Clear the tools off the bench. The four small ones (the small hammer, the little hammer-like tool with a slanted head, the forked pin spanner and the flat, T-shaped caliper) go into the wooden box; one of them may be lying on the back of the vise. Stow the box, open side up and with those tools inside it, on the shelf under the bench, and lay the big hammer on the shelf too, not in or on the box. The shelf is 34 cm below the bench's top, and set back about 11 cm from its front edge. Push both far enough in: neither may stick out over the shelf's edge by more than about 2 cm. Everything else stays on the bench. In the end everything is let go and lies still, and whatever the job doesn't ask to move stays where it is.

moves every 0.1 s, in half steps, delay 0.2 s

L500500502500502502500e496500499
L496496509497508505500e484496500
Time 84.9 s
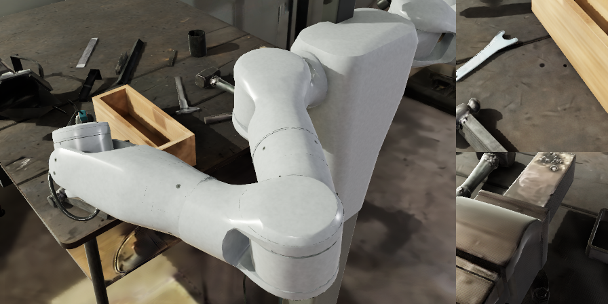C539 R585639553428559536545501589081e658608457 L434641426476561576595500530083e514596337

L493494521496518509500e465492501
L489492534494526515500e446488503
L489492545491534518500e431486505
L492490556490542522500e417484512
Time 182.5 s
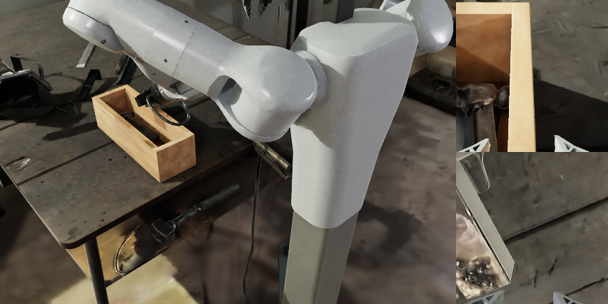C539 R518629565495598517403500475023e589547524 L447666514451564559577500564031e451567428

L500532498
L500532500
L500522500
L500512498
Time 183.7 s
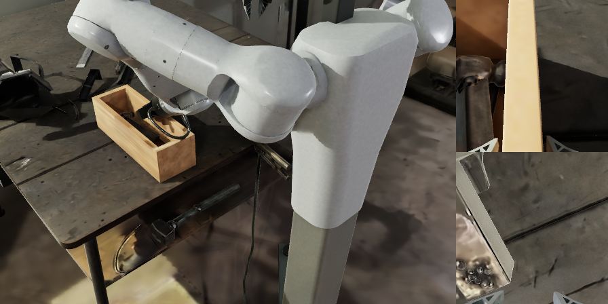C539 R518629565495598517403500475023e589547524 L447674514451564559577500564023e450572433

L500502500500500500477
L500500500500500500486
L500500500500500500486
L500500500500500500486
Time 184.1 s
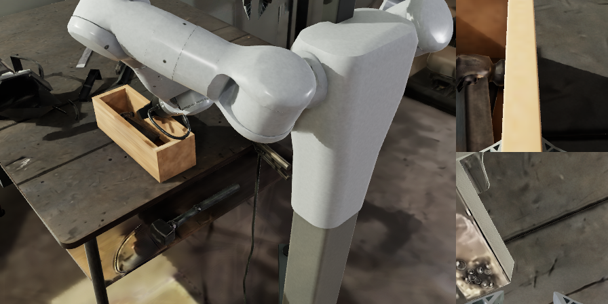C539 R518629565495598517403500475023e589547524 L447674514451564559577500564014e450572430

L495490497506500491490
L490480491513500483490
L486476488516500479490
L486474490515500481490
L488474491515500483490
L488470491514498485490
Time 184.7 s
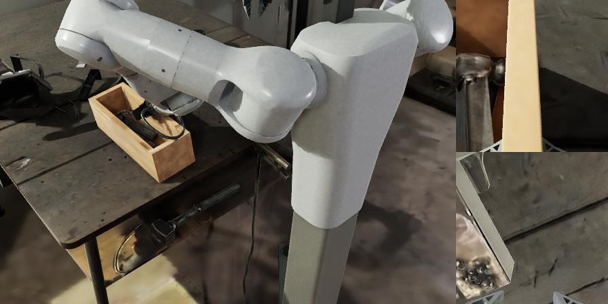C539 R518629565495598517403500475023e589547524 L445670512460564566576484562014e447572420

L489470493514498487490
L490464498510498492490
L491458504507500496490
L492452508507500498490
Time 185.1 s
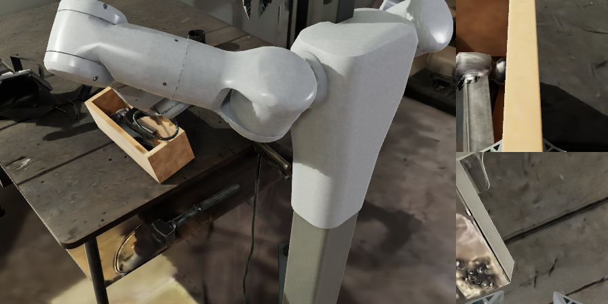C539 R518629565495598517403500475023e589547524 L444667509466563569574473562014e446573410

L490446514510500501490
L492444515510500501490
L493444513508500500490
L493446513510500501490
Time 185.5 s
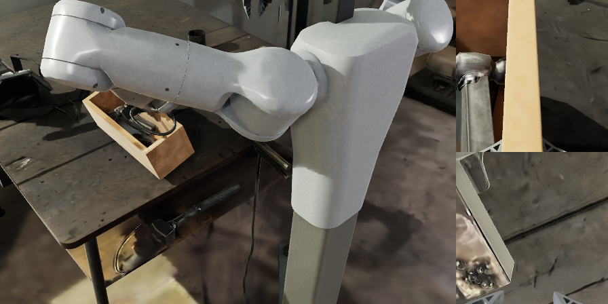C539 R518629565495598517403500475023e589547524 L443662508467564570573470561014e446572404

L492456515510500502490
L492470515508500502490
L495476513505500503490
L494476515505500503490
